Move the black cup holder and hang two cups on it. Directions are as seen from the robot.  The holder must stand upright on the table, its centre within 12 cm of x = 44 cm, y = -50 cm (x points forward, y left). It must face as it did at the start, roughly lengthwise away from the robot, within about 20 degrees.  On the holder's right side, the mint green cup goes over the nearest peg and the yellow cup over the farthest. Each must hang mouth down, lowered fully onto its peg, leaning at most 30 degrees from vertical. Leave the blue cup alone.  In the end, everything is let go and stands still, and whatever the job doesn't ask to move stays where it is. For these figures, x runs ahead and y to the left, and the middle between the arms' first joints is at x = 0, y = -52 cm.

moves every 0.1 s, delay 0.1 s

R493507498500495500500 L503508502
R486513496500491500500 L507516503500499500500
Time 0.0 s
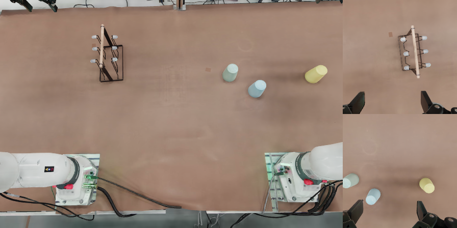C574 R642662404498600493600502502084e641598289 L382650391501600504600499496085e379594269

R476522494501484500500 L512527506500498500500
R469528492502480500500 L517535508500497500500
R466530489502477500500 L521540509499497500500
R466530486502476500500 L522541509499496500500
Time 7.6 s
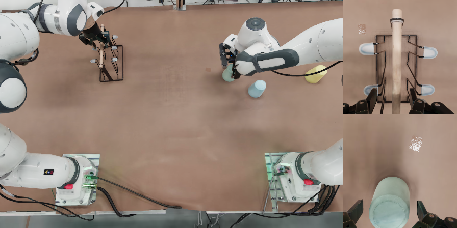C574 R572752384500600500491500600084e624611308 L405725405500600500600500510052e384606299

L499498503
L499498502
L499498502
L499498502
L499498502
L499498502
L499498502
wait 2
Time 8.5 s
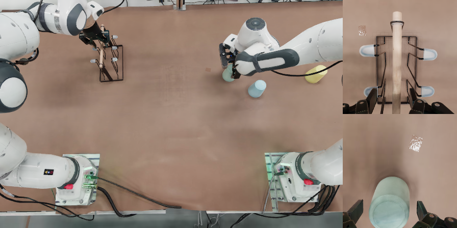C574 R572752384500600500491500600084e624611308 L405725406500600500599500510052e384606299

hold
hold
hold
hold
R500500499500500500460 L500500498499499500460
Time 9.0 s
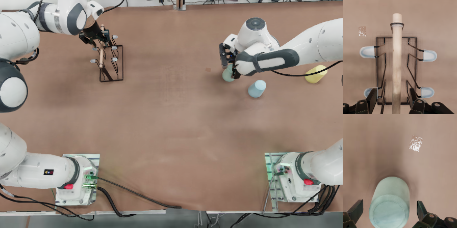C574 R572752384500600500491500600084e624611308 L405725406500600500599500510052e384607299

R500500499500500500460 L500499498500499500460
R500500499500500500460 L500500499500499500460
R500500499500500500460 L500500499500500500464
R500500499500500500460 L500500499500500500479
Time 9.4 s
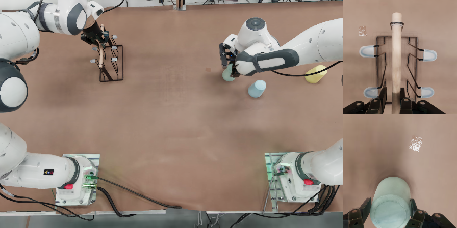C574 R572752384500600500491500600062e624611308 L406725406500600500599500510013e384607299

R500500499500500500460 L499500499500500500487
R500500499500500500460 L498499499500499500487
L498499499500499500487
L498499499
L498499499
L498499499
L499499499
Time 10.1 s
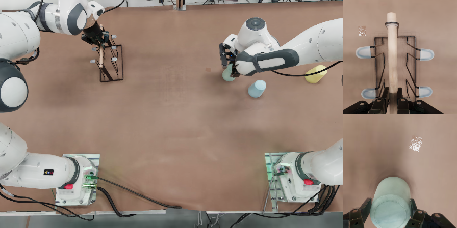C574 R572752384500600500491500600062e624611308 L405725406500600500599500511013e384607299

R500492499 L500490498
R500484499 L501480498
R499471498 L509469495
R498460497 L517458492
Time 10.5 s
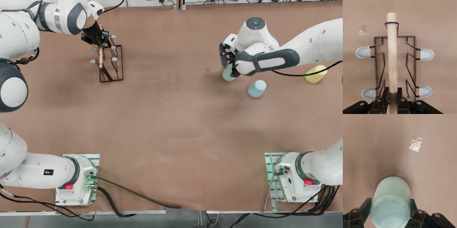C574 R573750384501600500491500600062e624609306 L405724405500600499599500511013e384606299

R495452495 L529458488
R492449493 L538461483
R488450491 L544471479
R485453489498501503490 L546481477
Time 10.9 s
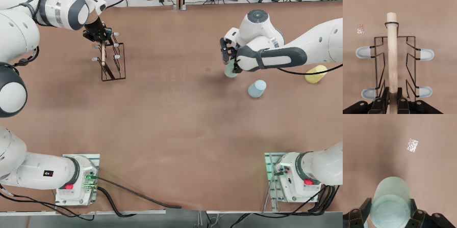C574 R571735383503600502490498599053e625604299 L416715403500600499599501512013e387605296

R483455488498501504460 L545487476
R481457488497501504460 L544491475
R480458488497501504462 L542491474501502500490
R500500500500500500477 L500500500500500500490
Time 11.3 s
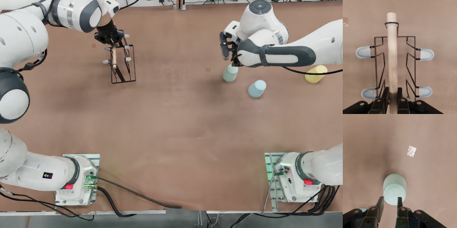C574 R568723381503600502490498599005e626601293 L430716397500600498599501511013e389604295

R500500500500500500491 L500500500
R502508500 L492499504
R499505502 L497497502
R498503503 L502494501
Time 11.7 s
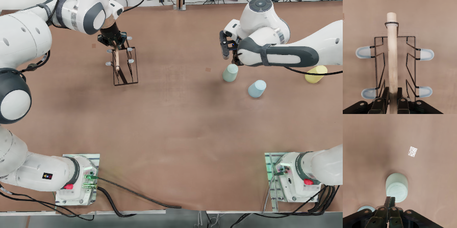C574 R569723380504600502490498599000e626601292 L428718397499600497599501513013e390605295

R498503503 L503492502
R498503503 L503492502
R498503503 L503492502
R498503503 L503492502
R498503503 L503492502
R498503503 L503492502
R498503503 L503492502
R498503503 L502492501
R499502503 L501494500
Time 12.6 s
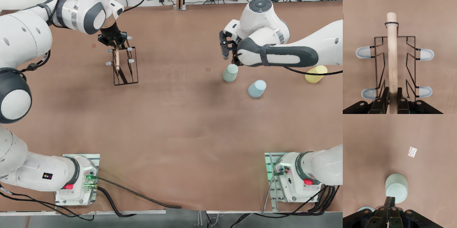C574 R569724381504600502490498599000e626601292 L429717398499600498599501512013e390605295

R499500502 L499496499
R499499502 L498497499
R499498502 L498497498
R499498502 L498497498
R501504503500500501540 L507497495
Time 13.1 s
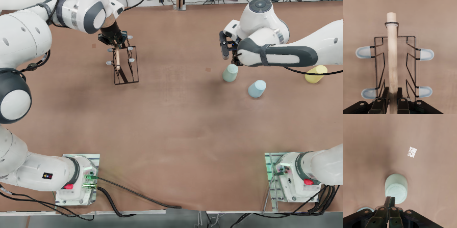C574 R569725381504600502490498600000e626601293 L429716398500600498599501512013e390605295

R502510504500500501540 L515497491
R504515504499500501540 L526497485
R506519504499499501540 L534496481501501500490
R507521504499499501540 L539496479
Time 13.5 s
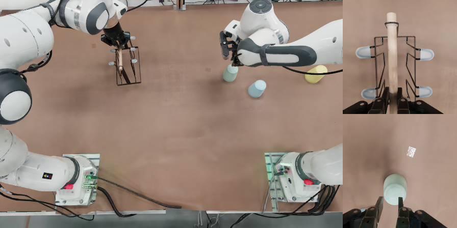C574 R569728382502600502492499600043e626602295 L437716395500600498599500511013e391605294

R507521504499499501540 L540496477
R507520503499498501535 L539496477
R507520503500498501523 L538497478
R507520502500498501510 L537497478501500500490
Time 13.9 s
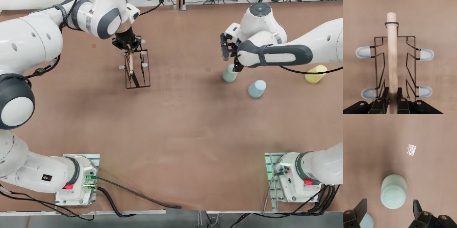C574 R571735383501600501493499600084e626604299 L450716389500600498600500510013e394605293

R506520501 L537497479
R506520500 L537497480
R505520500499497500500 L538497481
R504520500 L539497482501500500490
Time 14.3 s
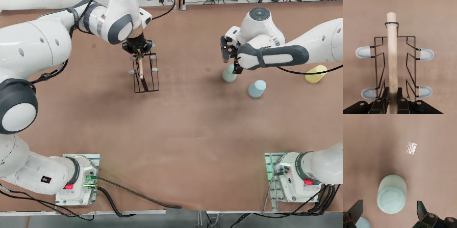C574 R571740384500600500493500600084e625606302 L460715384500600499600500509013e397605292

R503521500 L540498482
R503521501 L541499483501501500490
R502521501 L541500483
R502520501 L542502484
